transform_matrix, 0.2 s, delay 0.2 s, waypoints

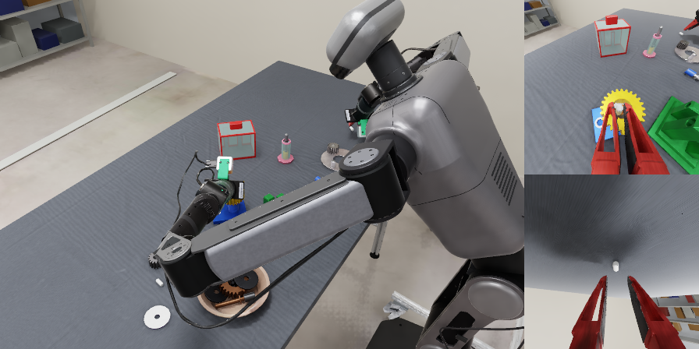R 316 -561 46, 36 -41 -84, 75 66 0, 29. L 446 87 121, 39 -74 -55, -88 -47 0, 9. Camera -140 808 906, 42 -66 -63, -84 -54 0
right matrix: -0.555 0.749 0.362 0.316 0.629 0.663 -0.407 -0.561 -0.545 0.002 -0.838 0.046; gripper: 0.029
left matrix: 0.256 -0.883 0.394 0.446 -0.486 -0.470 -0.737 0.087 0.836 -0.003 -0.549 0.121; gripper: 0.009

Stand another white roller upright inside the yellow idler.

right matrix: -0.555 0.748 0.364 0.316 0.629 0.663 -0.406 -0.560 -0.545 0.003 -0.838 0.046; gripper: 0.030
left matrix: 0.263 -0.883 0.389 0.446 -0.480 -0.469 -0.741 0.087 0.837 0.008 -0.547 0.115; gripper: 0.000
